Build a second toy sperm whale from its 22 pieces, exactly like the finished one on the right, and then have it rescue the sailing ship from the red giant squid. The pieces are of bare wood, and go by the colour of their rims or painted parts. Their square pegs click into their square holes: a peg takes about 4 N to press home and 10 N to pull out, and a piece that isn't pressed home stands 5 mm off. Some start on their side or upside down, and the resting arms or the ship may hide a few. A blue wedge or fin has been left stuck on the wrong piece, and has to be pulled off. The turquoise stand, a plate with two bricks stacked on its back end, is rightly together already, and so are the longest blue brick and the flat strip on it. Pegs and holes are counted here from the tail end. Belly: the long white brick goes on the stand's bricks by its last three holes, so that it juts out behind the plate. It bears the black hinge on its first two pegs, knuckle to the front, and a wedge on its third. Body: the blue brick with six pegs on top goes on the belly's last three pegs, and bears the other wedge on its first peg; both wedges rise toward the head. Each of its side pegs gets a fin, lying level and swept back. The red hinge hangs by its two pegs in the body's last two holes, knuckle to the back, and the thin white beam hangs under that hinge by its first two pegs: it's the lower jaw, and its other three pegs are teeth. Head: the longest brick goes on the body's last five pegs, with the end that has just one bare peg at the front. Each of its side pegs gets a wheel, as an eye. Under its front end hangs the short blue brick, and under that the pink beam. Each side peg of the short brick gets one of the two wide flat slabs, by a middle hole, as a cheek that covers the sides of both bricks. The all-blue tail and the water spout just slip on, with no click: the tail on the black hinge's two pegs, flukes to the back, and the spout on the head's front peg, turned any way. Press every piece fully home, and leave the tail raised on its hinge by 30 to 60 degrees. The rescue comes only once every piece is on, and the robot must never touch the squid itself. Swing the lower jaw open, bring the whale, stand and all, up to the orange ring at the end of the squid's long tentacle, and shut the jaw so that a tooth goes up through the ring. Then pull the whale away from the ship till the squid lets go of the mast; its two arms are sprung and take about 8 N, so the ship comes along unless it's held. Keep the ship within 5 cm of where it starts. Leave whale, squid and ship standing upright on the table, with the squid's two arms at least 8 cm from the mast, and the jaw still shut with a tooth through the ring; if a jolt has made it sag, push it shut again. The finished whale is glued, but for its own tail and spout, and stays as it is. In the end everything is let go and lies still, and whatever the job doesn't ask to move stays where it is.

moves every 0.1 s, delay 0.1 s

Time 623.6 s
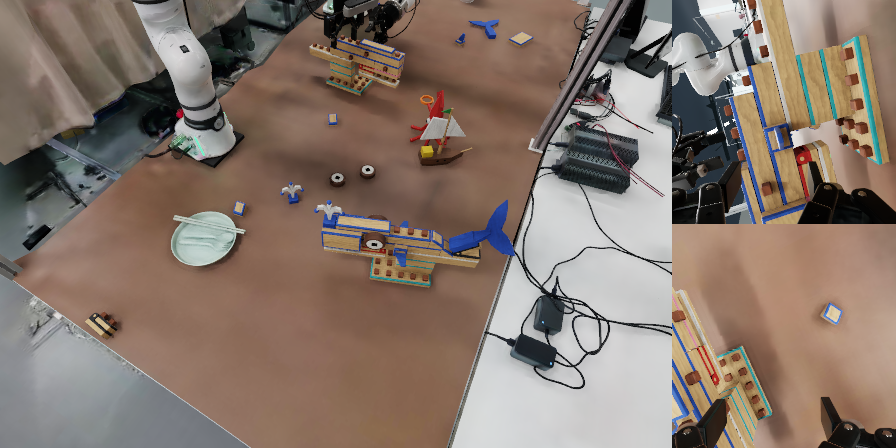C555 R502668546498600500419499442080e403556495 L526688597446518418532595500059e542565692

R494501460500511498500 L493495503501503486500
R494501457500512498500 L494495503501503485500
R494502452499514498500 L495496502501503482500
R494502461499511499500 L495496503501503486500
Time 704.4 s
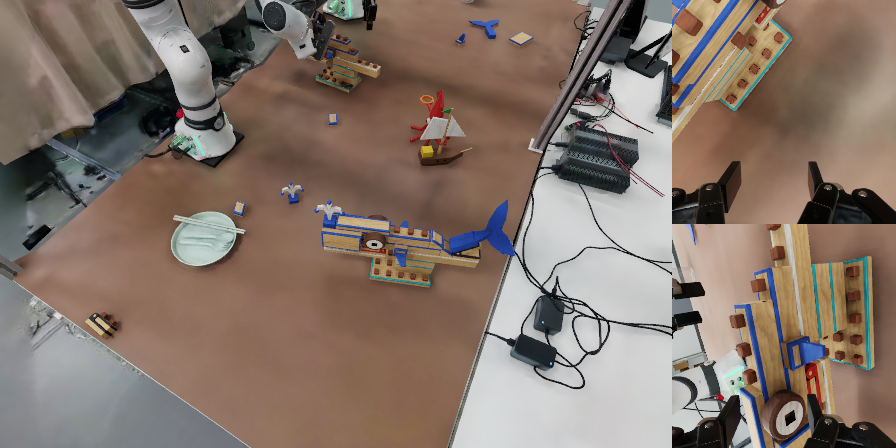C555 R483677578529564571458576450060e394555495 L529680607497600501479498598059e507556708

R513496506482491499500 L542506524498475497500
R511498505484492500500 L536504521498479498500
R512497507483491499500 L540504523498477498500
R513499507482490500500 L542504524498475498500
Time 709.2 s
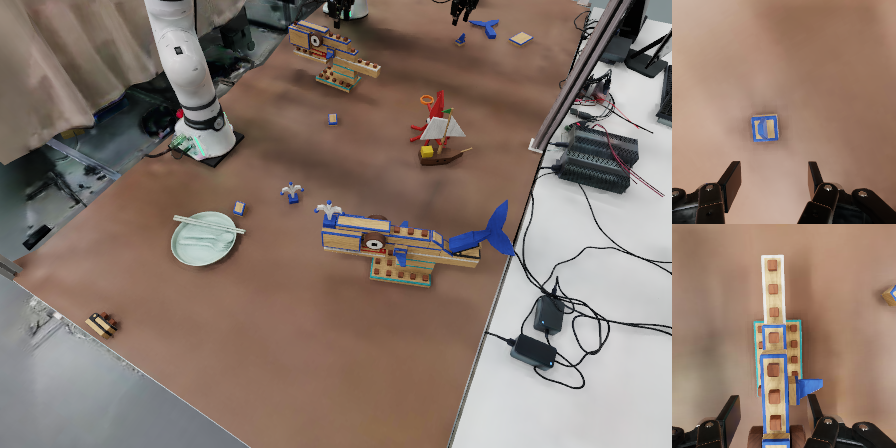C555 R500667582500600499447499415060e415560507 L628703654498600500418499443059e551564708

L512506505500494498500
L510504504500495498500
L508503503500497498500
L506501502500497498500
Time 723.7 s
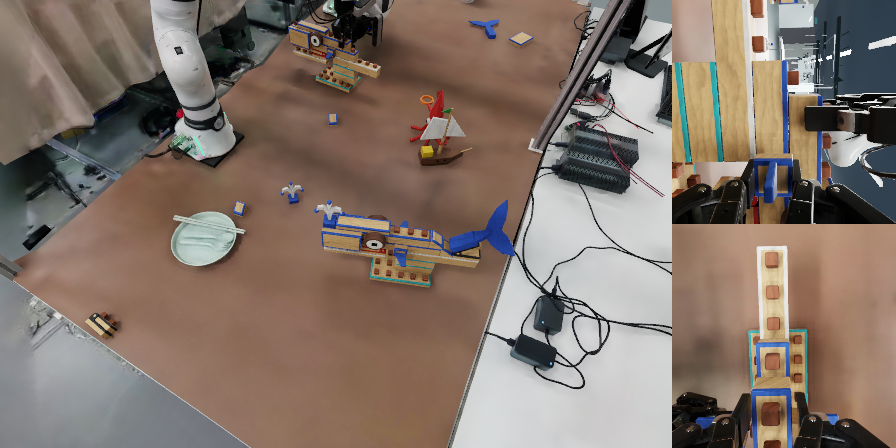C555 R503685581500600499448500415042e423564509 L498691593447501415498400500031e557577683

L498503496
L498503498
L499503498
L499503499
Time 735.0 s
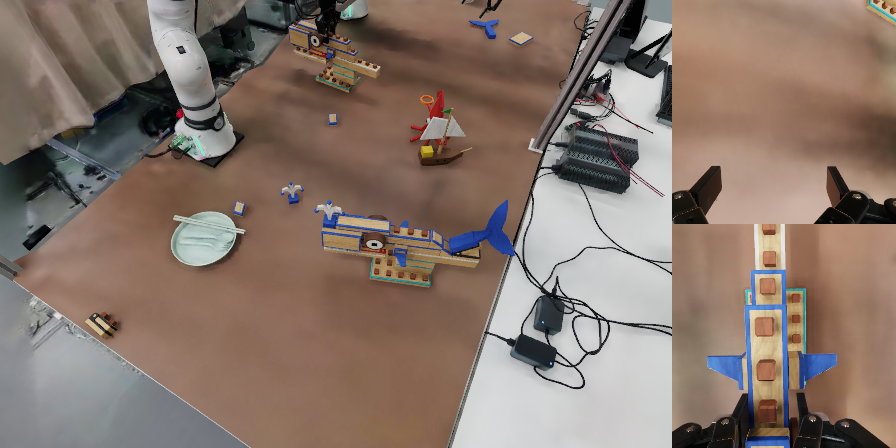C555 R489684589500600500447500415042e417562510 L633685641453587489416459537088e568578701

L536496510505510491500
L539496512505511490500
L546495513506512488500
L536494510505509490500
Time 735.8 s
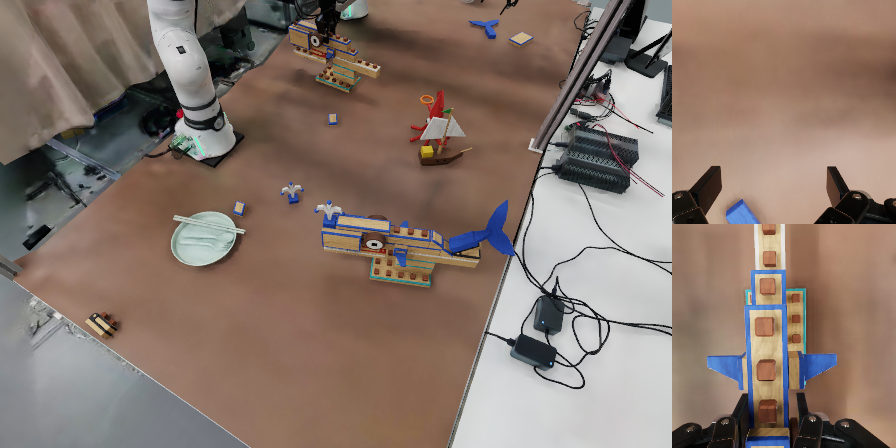C555 R489684589500600500447500415042e417562510 L655686647469595499418474551088e574584699

L554498512506512485500
L554499511506512485500
L539497508505509489500
L538501508505509490500
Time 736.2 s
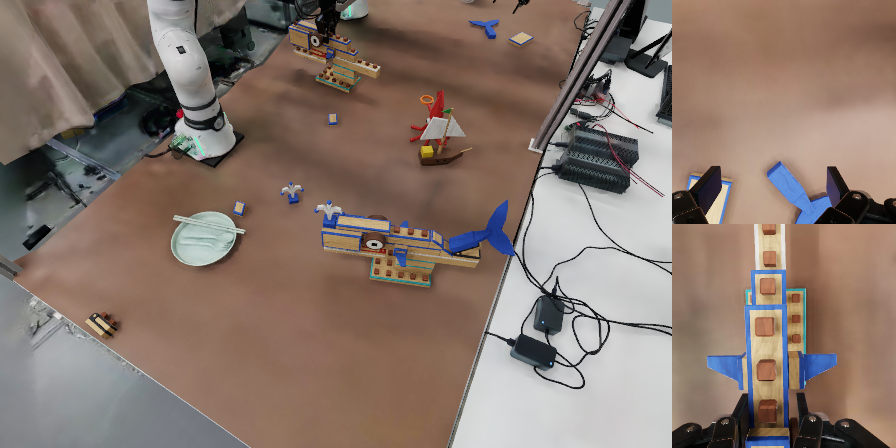C555 R489684589500600500447500415042e417562510 L670687650483598504422484560088e577588698

L540505509506509489500
L546510511506510487500
L537507508505508490500
L536511508505508490500
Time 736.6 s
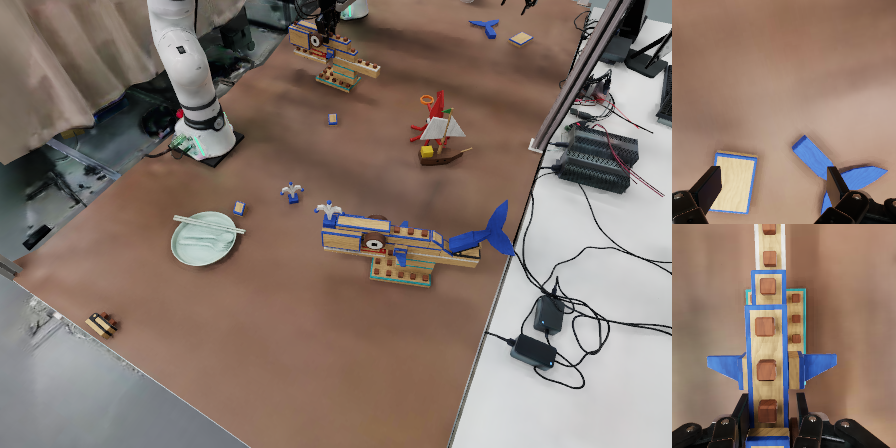C555 R489684589500600500448500415042e417562510 L679692652492600506425490566088e579592697

L538513508506508489500
L540515509506509489500
L533511507505507491500
L530510506505506492500
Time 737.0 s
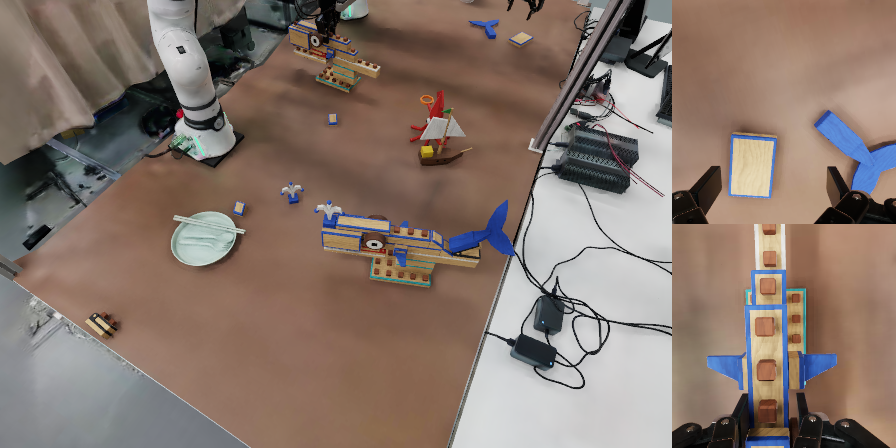C555 R489684589500600500448500415042e417562510 L689699655502600508430496571088e582597697

L528506505505505492500
L526504505505505492500
L524502505505505493500
L521500505505504494500
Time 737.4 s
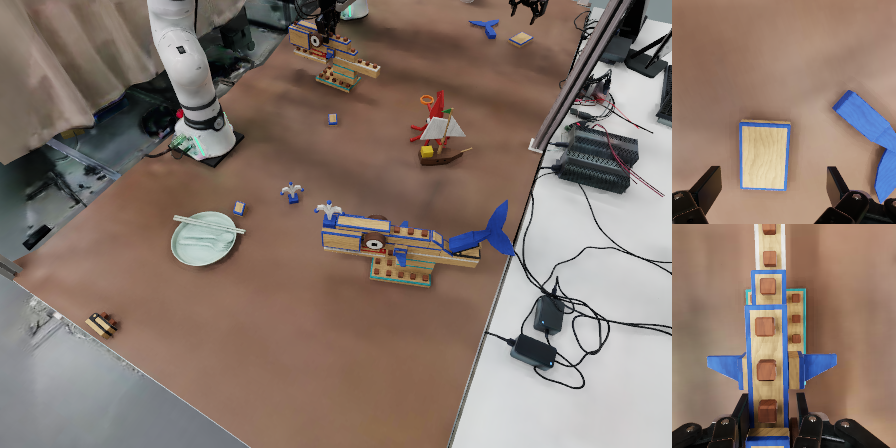C555 R489684589500600500448500415042e417562510 L694703656507599508433499574088e584600696

L518498504505503495500
L517496504505503495500
L516496504504503495500
L516496504504503495500
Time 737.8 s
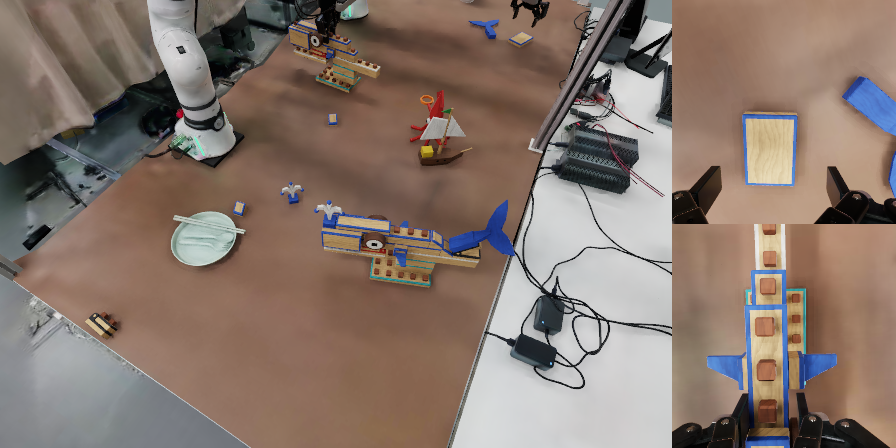C555 R489684589500600500448500415042e417562510 L698706656510599509435500576088e585603696

L515496504504502495500
L513494504505502496500
L511493503504501496500
L509491502504501497500
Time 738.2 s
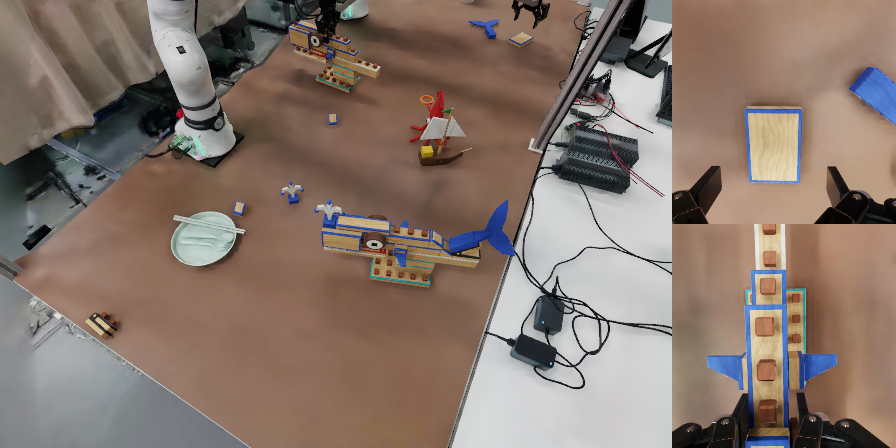C555 R489684589500600500447500415042e417562510 L699707657512599509436501577088e586604696

L508490502504501497500
L508490503504501497500
L508490503504501497500
L506491502504500498500
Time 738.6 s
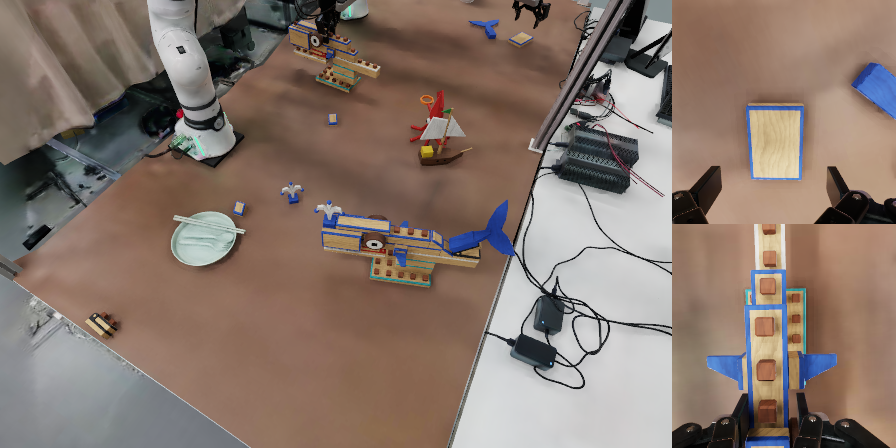C555 R489684589500600500447500415042e417562510 L700706657514599510436501577088e586604696

L503494501503500499500
L500497500
L498500501
L498501502
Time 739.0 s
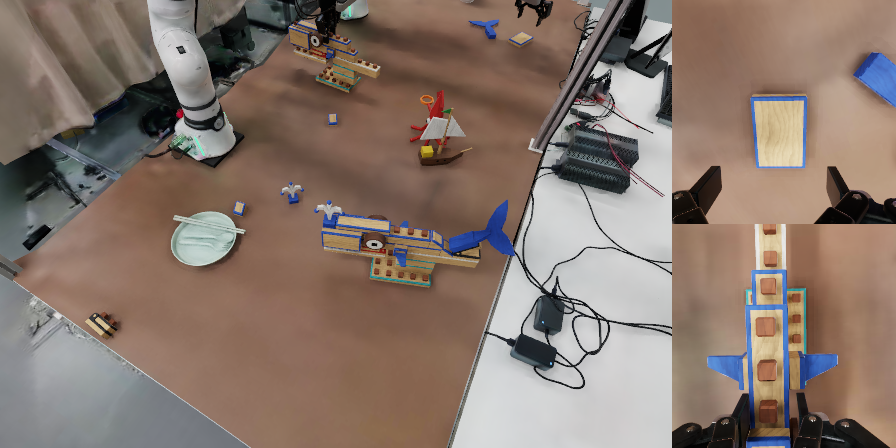C555 R489684589500600500447500415042e417562510 L701704657515598512437500578088e585604695

L499502502
L499501502
hold
hold
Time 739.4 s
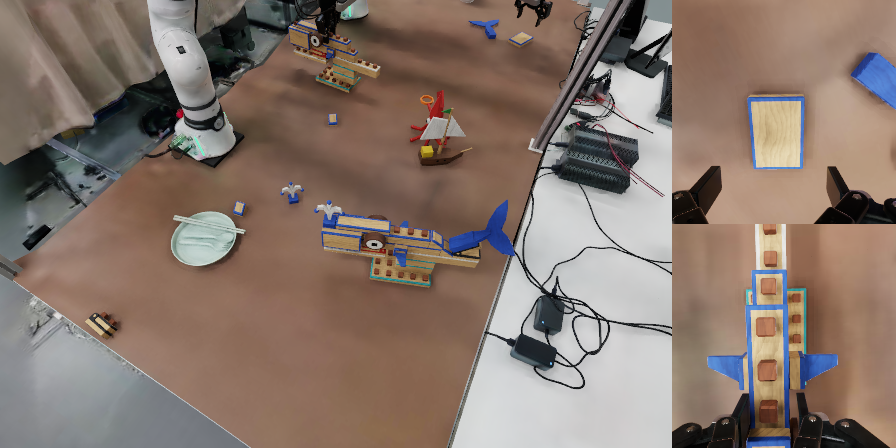C555 R489684589500600500447500415042e417562510 L701705657515598512437500577088e586605694

hold
L499514498
L498527497
L497536496
L499531495
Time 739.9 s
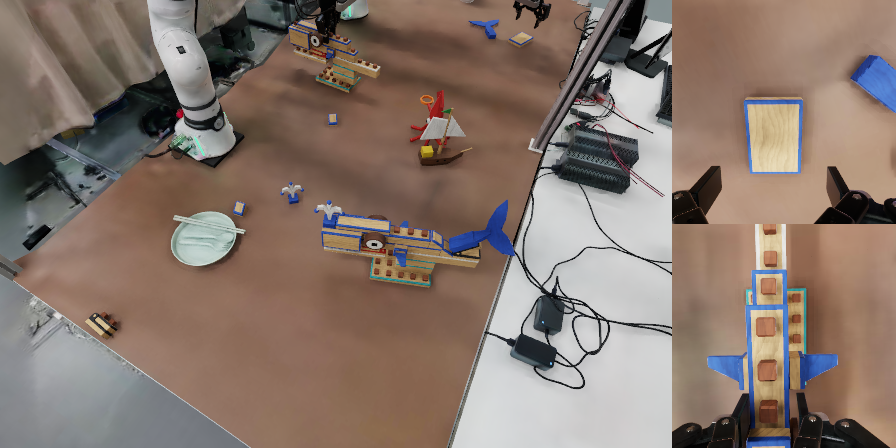C555 R489684589500600500447500415042e417562510 L700711658513598513436498577088e586607694

L503528495
L505522496
L506515497
L507514497
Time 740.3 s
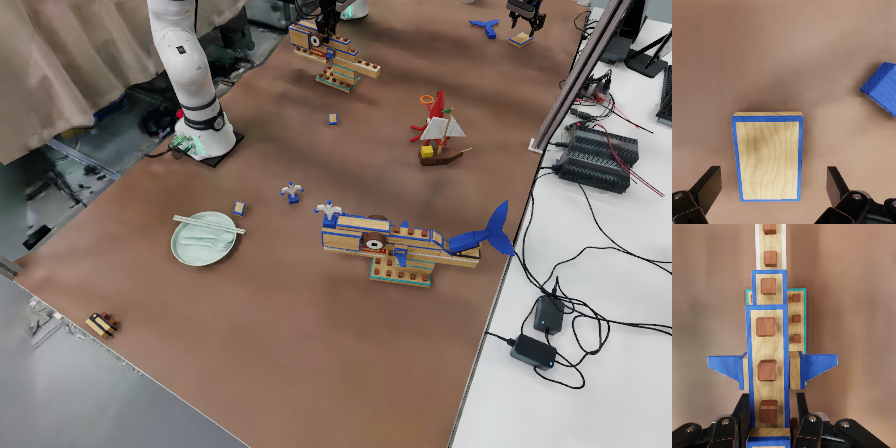C555 R489684589500600500447500415042e417562510 L700717658512598513436498577088e588611694

L507513498
L507512498
L507511499
L507511499
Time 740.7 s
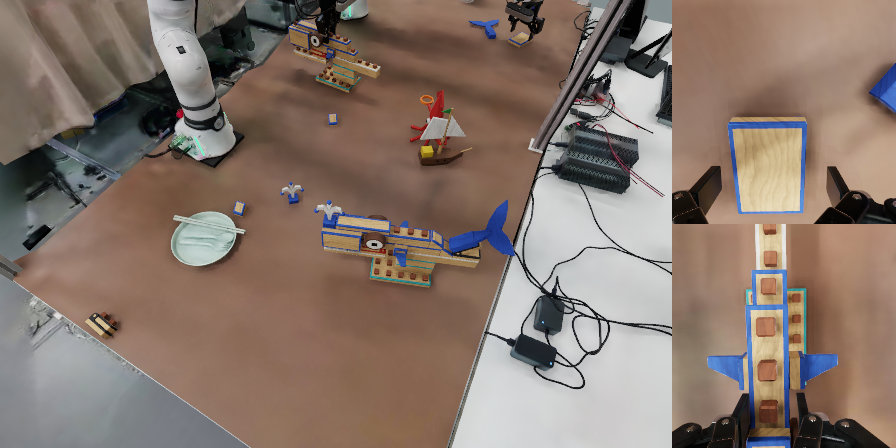C555 R489684589500600500447500415042e417562510 L700721657512598513436498577088e588613693

L507510499
L507508499
L507507499
L506506499
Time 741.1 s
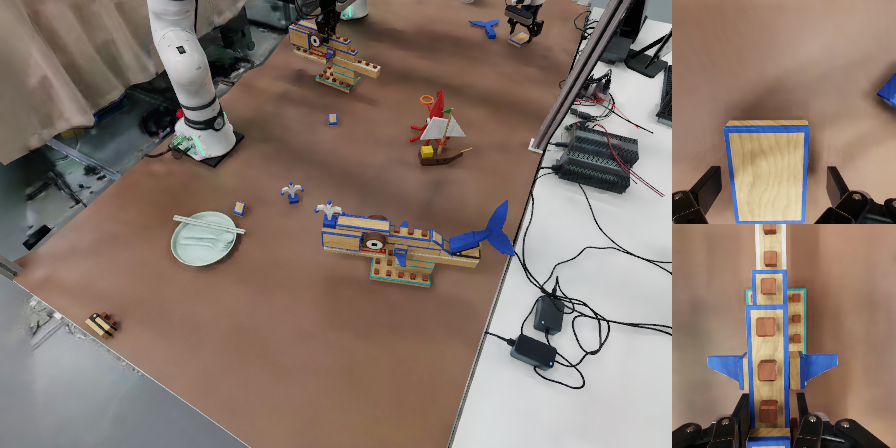C555 R489684589500600500447500415042e417562510 L700723658512598513436498577088e589615693

L506504499
L505503499
L505501499
L505501499
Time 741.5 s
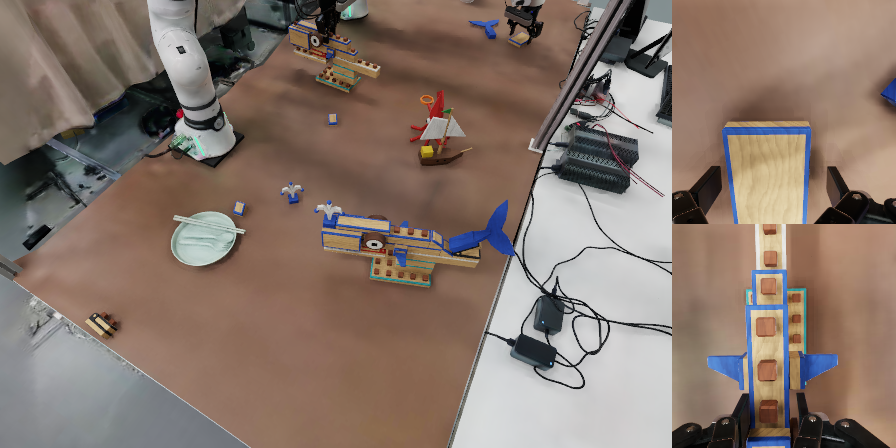C555 R489684589500600500447500415042e417562510 L701724658513598513436498577088e589616693

L505501499
L505501499
L504501500
L502501500
hold
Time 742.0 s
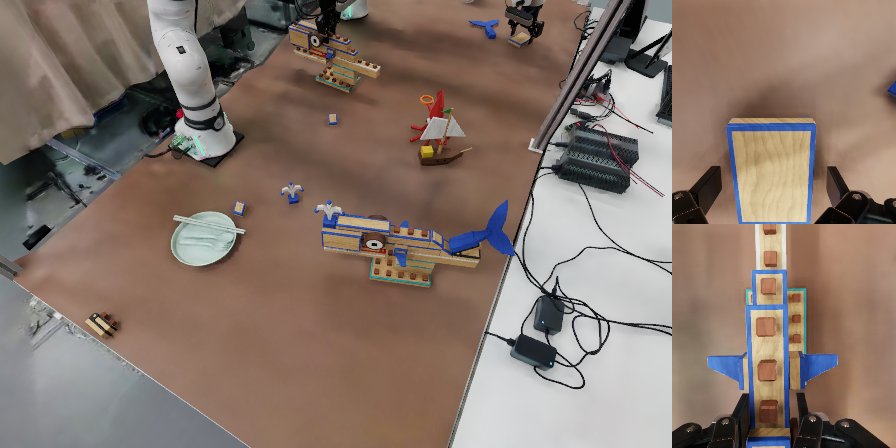C555 R489684589500600500447500415042e417562510 L702724658514598512436500577088e589616693

hold
hold
hold
L499500499500500500460
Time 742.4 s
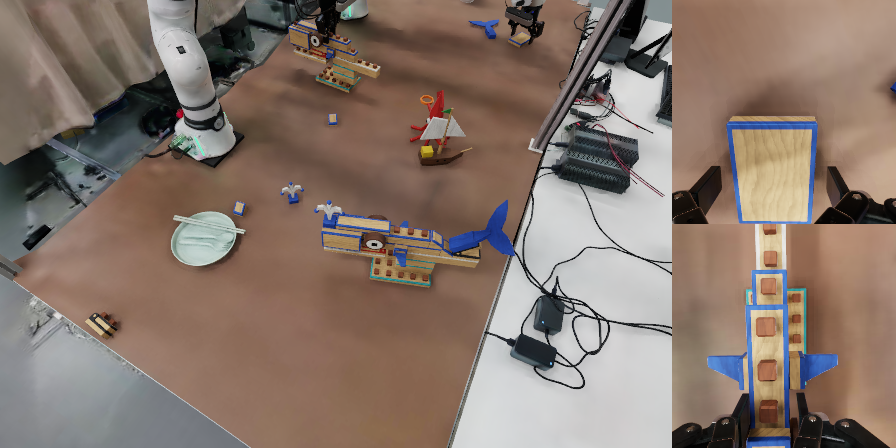C555 R489684589500600500447500415042e417562510 L702724658515598512436500577088e589616693

L499500499500500500460
L499500499500500500460
L498500499500500500460
L498500499500500500460
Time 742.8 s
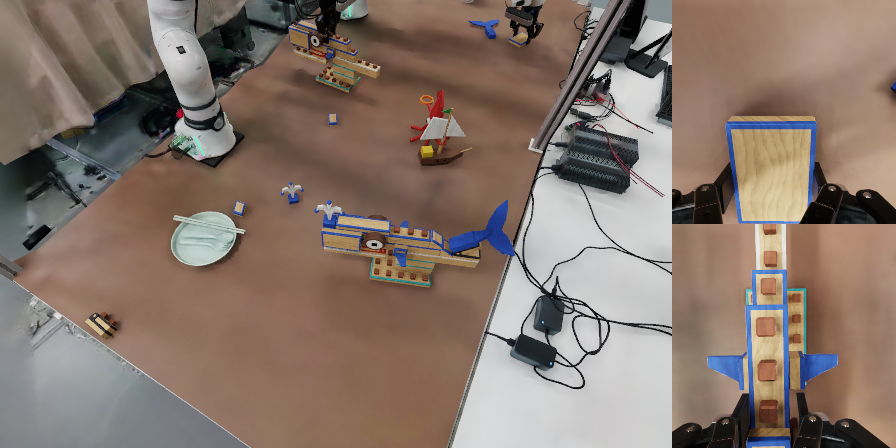C555 R489684589500600500447500415042e417562510 L702724658515598512436500577064e589616693

L498500499500500500460
L498500500500500500460
hold
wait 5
L496476500
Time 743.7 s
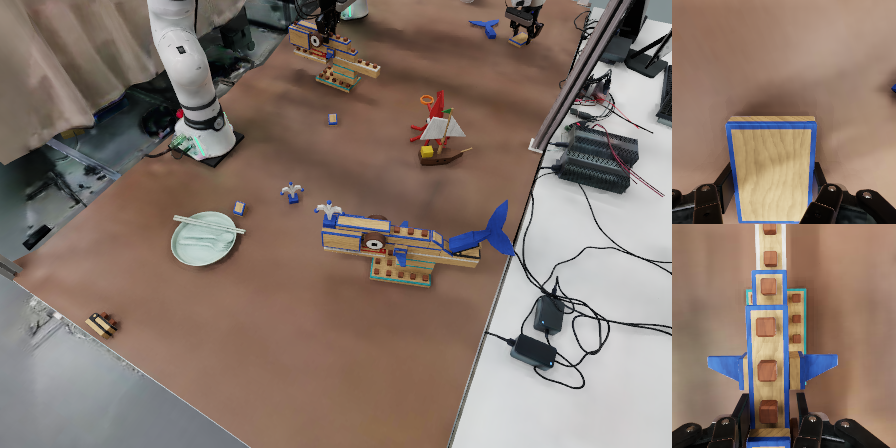C555 R489684589500600500447500415042e417562510 L702724657515598512436500577064e589615694

L494453500500499502490
L478437498500496505490
L460429498500493510490
L443431497500491513490
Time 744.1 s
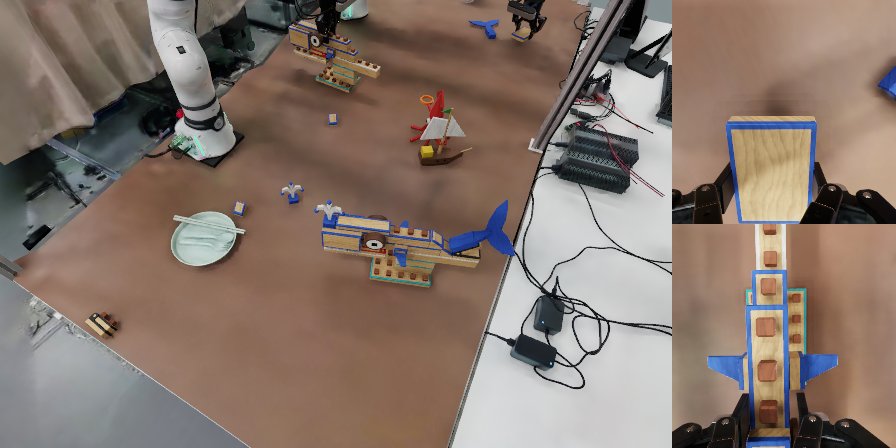C555 R489684589500600500447500415042e417562510 L698710656512598513434498575064e586606694

L432437496499490516490
L427443495498489517490
L425447495498488517490
L431458494498489516490
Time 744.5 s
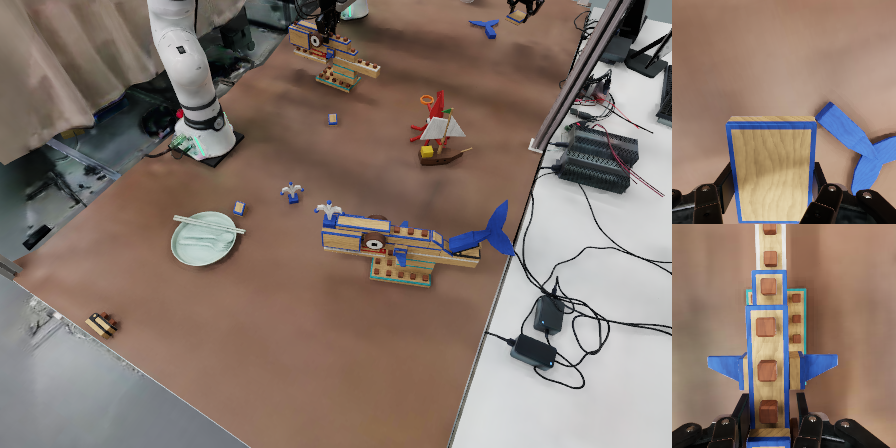C555 R489684589500600500447500415042e417562510 L680694654497599514427489567064e579593696

L436467494498490515490
L441474494497491514490
L456482495497493511490
L456486494497493511490
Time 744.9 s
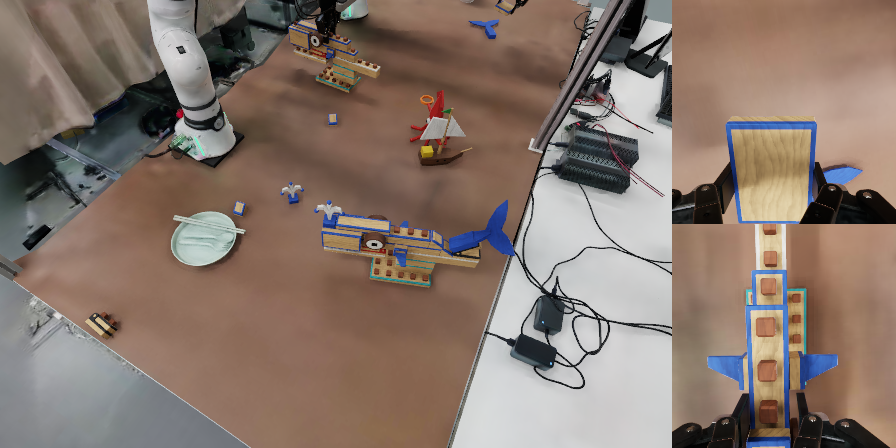C555 R489684589500600500447500415042e417562510 L667688653486598513423482561064e574585697

L453488493497492512490
L447489491497491513490
L457489492497493511490
L455488493497493511490
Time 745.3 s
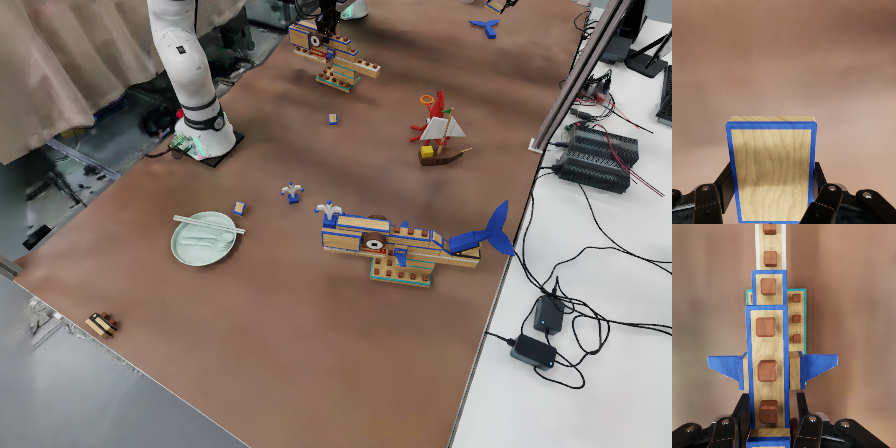C555 R489684589500600500447500415042e417562510 L655687651477597511420475555064e571581698

L453488492497492512490
L447489491496491513490
L457489492496493511490
L456489493496493511490
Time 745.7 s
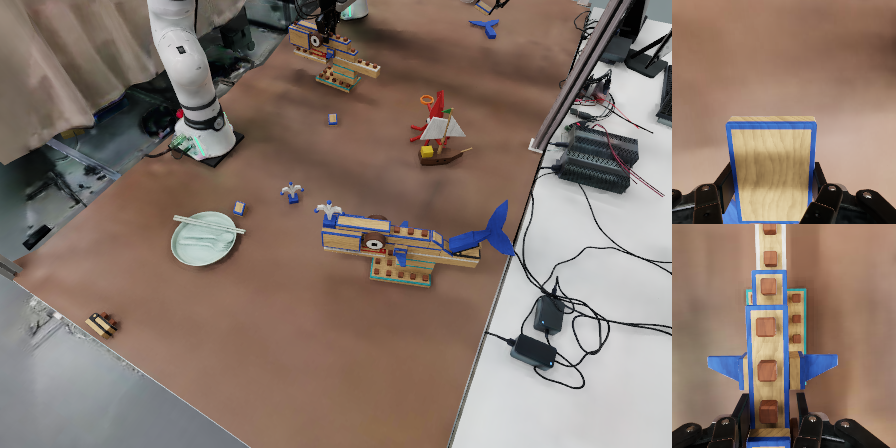C555 R489684589500600500447500415042e417562510 L643687650467594508419468549064e568578699

L453488492496492511490
L448487491496491513490
L458487492496492511490
L457486492496492511490
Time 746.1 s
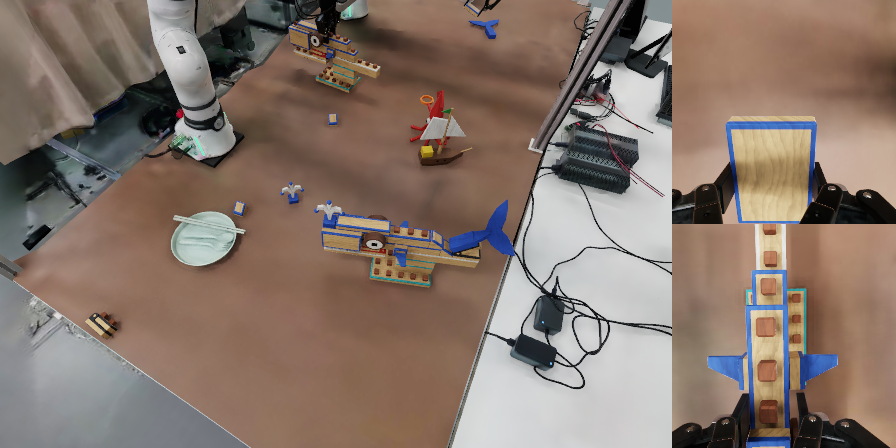C555 R489684589500600500447500415042e417562510 L630687648458591505419460543064e565575700

L455486491496492511490
L449487490496491513490
L459487491496493510490
L458486491496492511490
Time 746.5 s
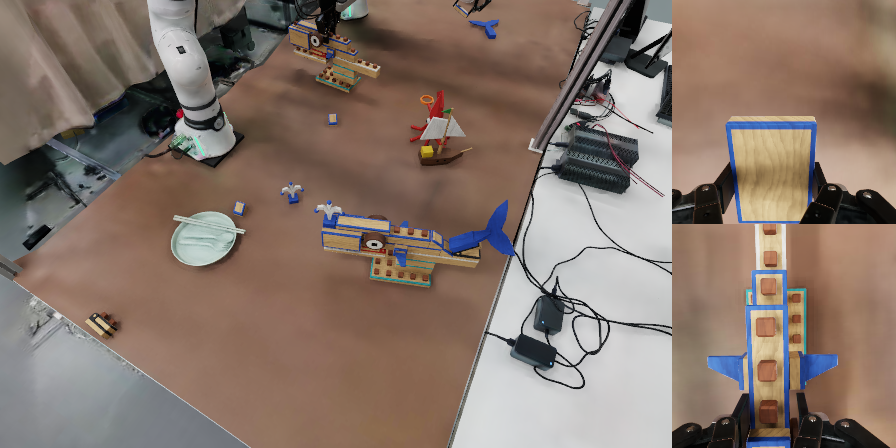C555 R489684589500600500447500415042e417562510 L618687647450587501420453537064e561572701

L456485490495491511490
L451485489495490512490
L460485491495492510490
L459485491496492510490
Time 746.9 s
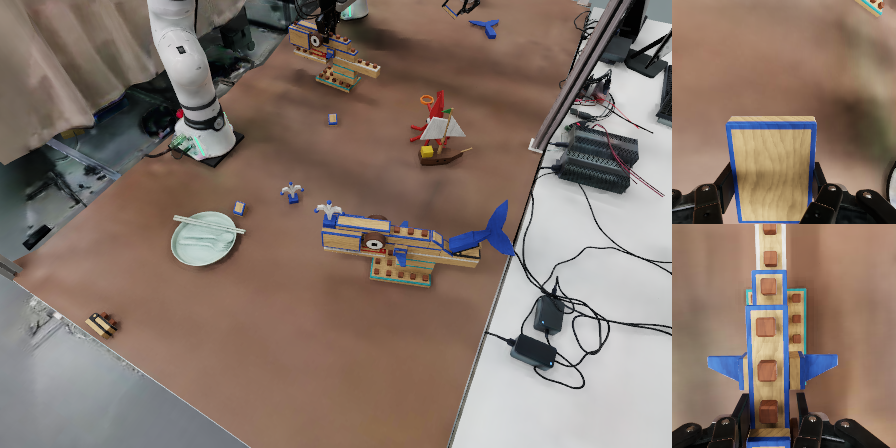C555 R489684589500600500447500415042e417562510 L606688645442582497422446531064e558570702

L457484489496492511490
L452484488495490512490
L462484489495492510490
L461484488495492510490
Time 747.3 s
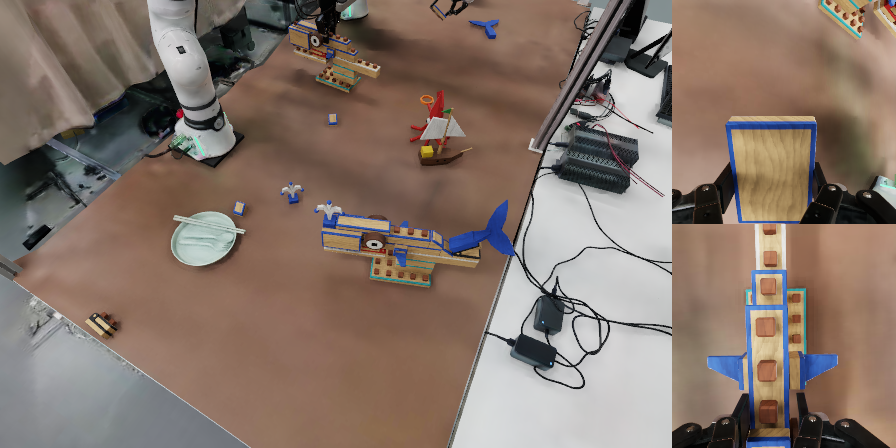C555 R489684589500600500447500415042e417562510 L593687644435576492425439525064e555567703

L460484486495491510490
L455484482495490512490
L464484484495492510490
L464484483495491510490
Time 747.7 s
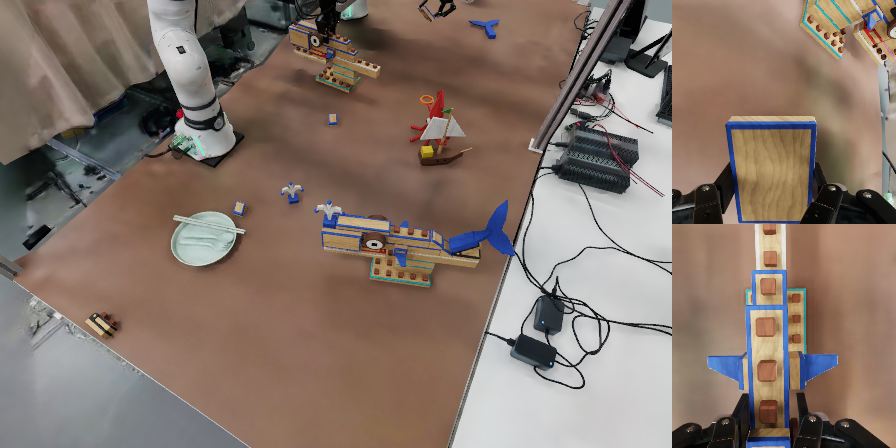C555 R489684589500600500447500415042e417562510 L580687641429569486430431520064e551565704

L463484480495490510490
L458484477495489511490
L467484479495491508490
L467485478495491508490
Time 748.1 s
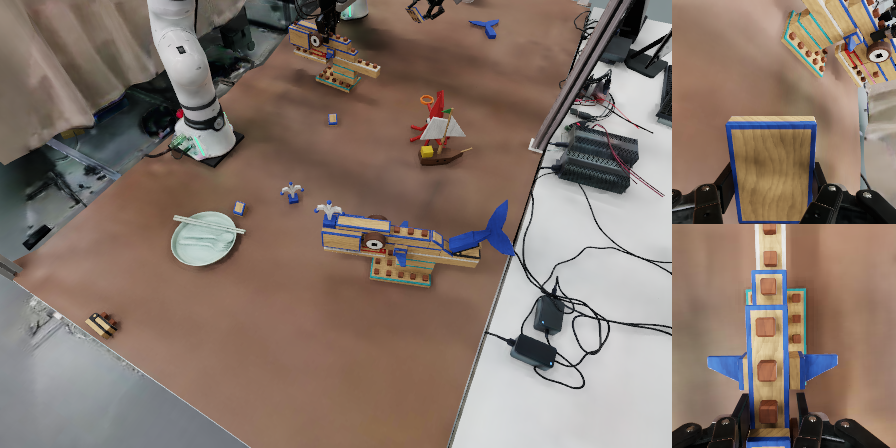C555 R489684589500600500447500415042e417562510 L569687638424562480435425515064e549564704

L466485475495490508490
L462485473495489509490
L470487476495491507490
L468487476496491507490
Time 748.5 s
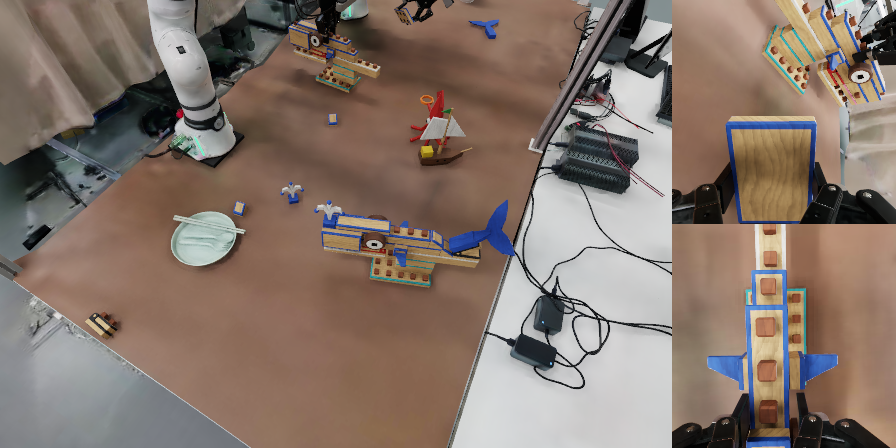C555 R489684589500600500447500415042e417562510 L558686634420554473442419511064e547563704

L466486475496491507490
L461486473495490508490
L470487476495492506490
L468487478496491506490
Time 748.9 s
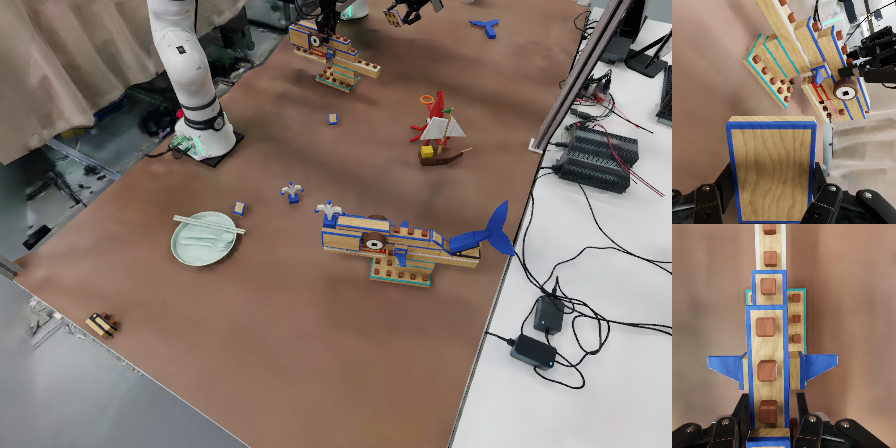C555 R489684589500600500447500415042e417562510 L545686630418546467450414506063e544562704

L467486477495491506490
L462485475495490507490
L470486478495492505490
L468487480495491505490
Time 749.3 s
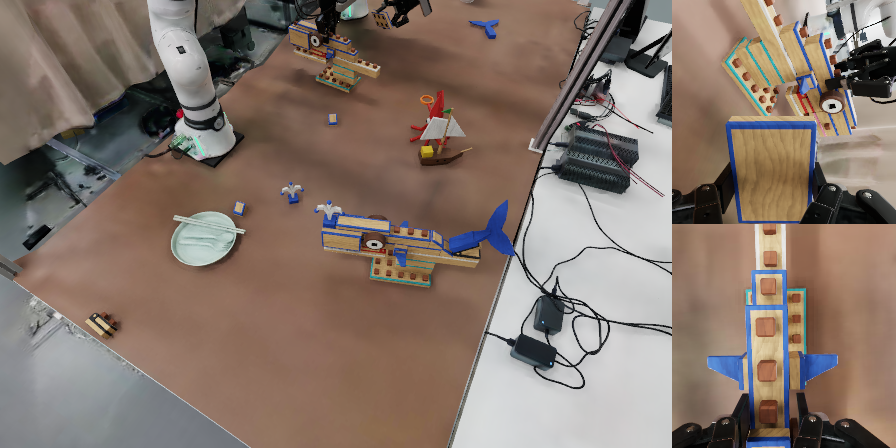C555 R489684589500600500447500415042e417562510 L534686627416539461457410502063e541561703

L467486480495490506490
L462486480494489507490
L470487482494492504490
L469488484494492504490
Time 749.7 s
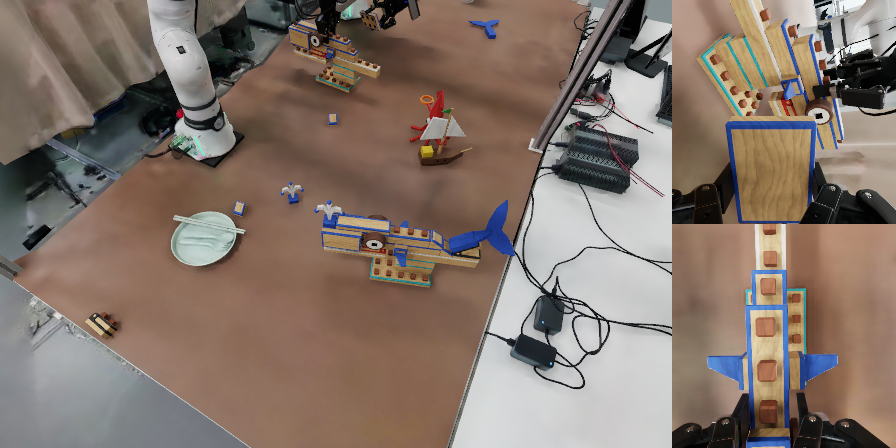C555 R489684589500600500447500415042e417562510 L522685625417532455465406498063e539561702

L467487484493491505490
L462486484493490506490
L470487486493492504490
L469487488493492504490
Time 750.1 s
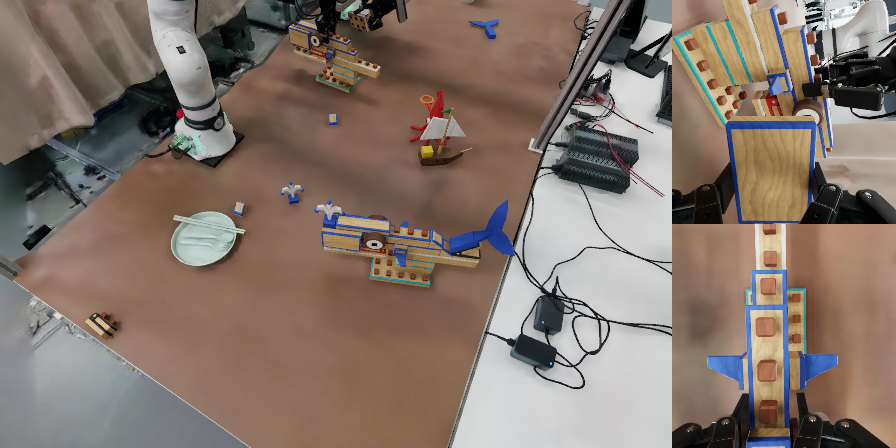C555 R489684589500600500447500415042e417562510 L511686624417526450473404496063e536560701

L469487487493491504490
L463487487492489506490
L470486487492491504490
L469489489492491505490
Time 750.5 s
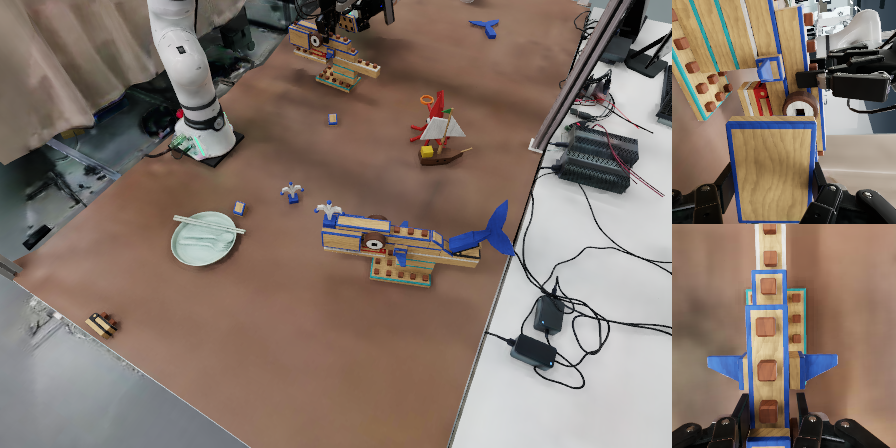C555 R489684589500600500447500415042e417562510 L500686625420520443480402494063e534560700

L469492488492490506490
L465495487492489508490
L472495487492491506490
L471502486492491507490
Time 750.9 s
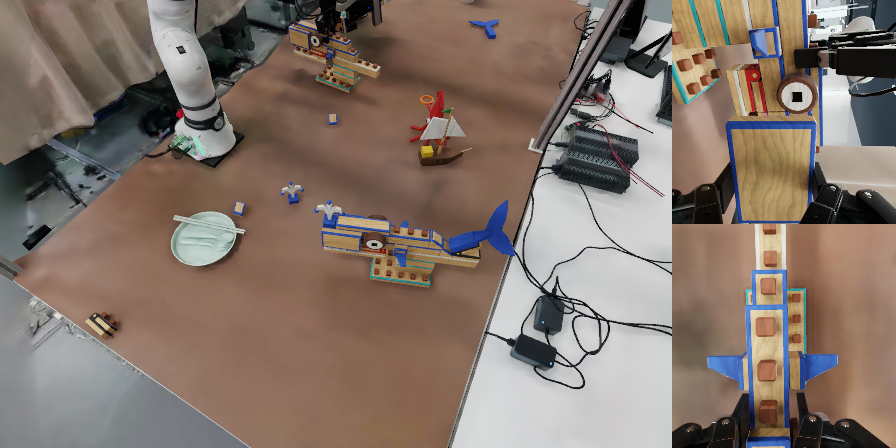C555 R489684589500600500447500415042e417562510 L488688627423516438486401493063e534561697

L472506484492490509490
L470510484492489510490
L474509483492489509490
L478508476492490507490
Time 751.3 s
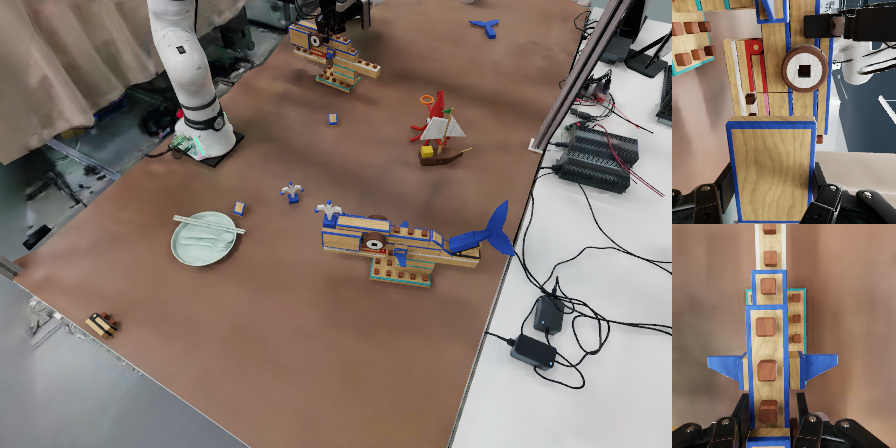C555 R489684589500600500447500415042e417562510 L479691629425510434493400493063e541566690

L484504470493491505490
L488501464493492503490
L491499463493493502490
L493498464493494501490
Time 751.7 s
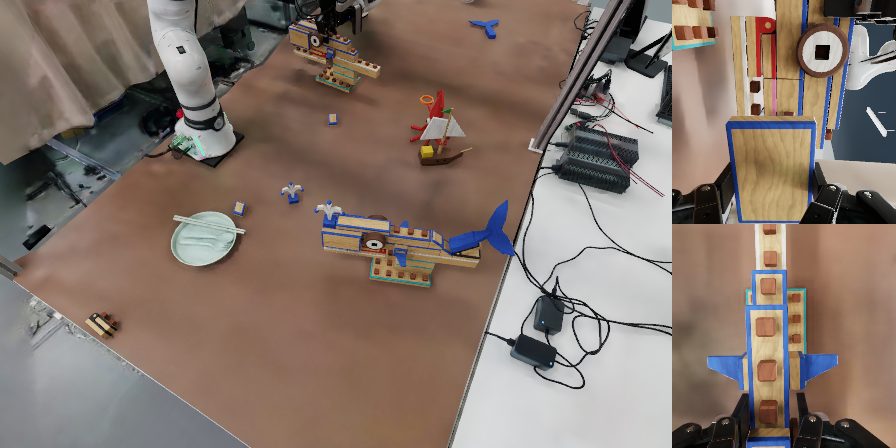C555 R489684589500600500447500415042e417562510 L472694627428506431499400493063e549573681

L495497467493494500490
L496497468493494500490
L497497469493494500490e511516486
L497497469493494500490e512517486
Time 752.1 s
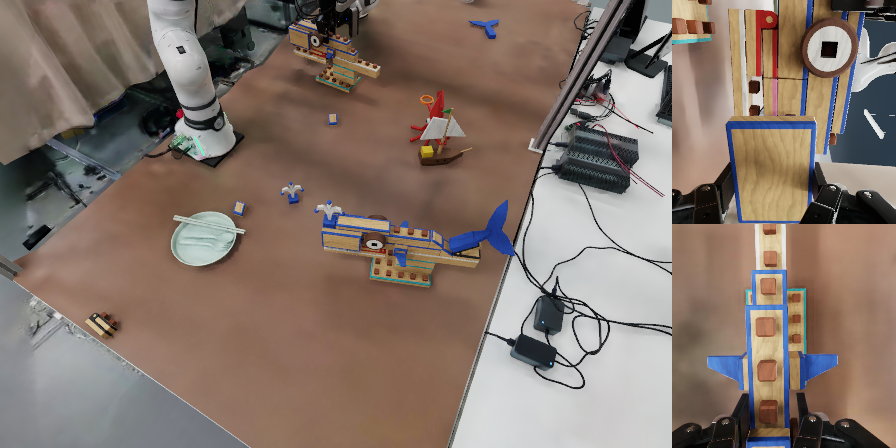C555 R489684589500600500447500415042e417562510 L470695625428505431500400493063e550576679

L498498470493494500490
L502499471494494500490
L505499473494494499490
L506499474494494498490
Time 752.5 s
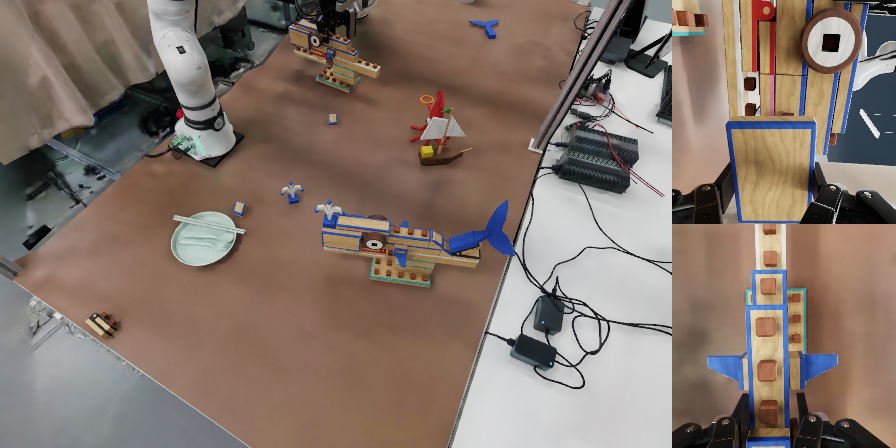C555 R489684589500600500447500415042e417562510 L468694624428503431502400494063e551578677

L507498474494494498490
L507498475494494498490
L506498479495495499490
L503498486496497500490
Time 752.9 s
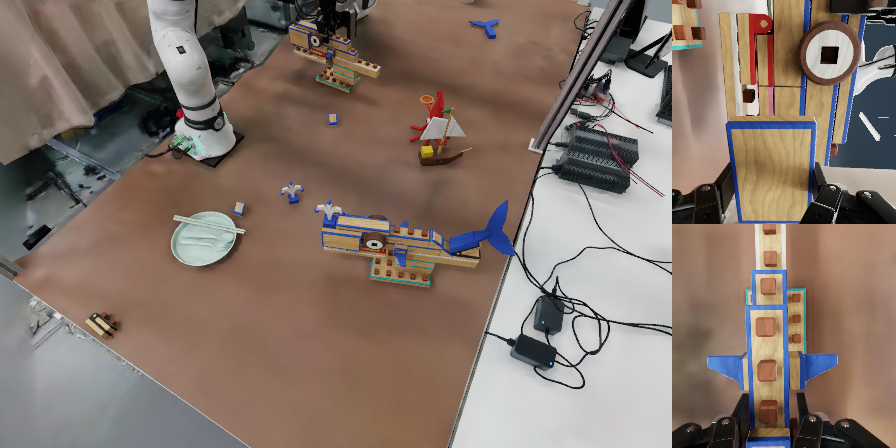C555 R489684589500600500447500415042e417562510 L469695619431502428499400498063e552579676

L501498493498498501490
L500498498
hold
L501498501
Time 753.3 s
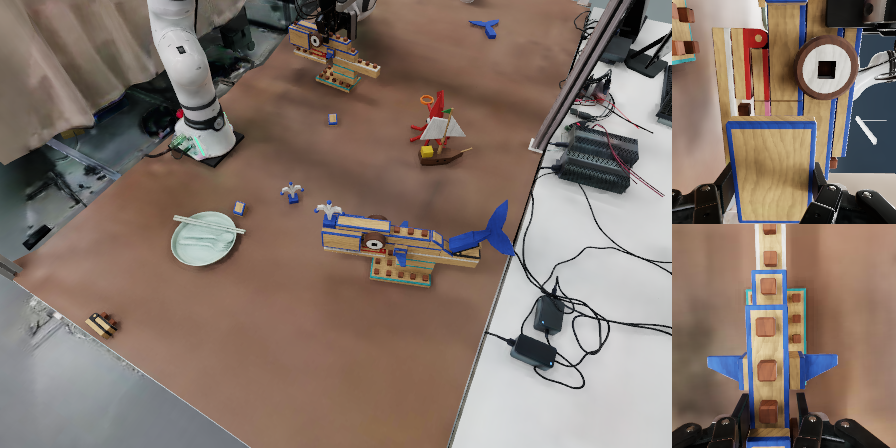C555 R489684589500600500447500415042e417562510 L469694617432500427500400500063e554581675

L501499501
L501499502
L498488497
L495477492
L493476491
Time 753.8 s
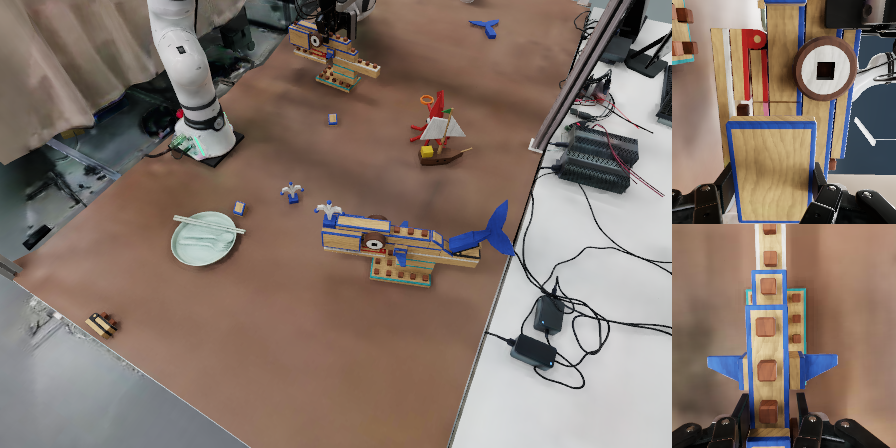C555 R489684589500600500447500415042e417562510 L468692615433499426501400500063e552579676

L494480493
L498487497501502499490e481480513
L500493499
L500497500
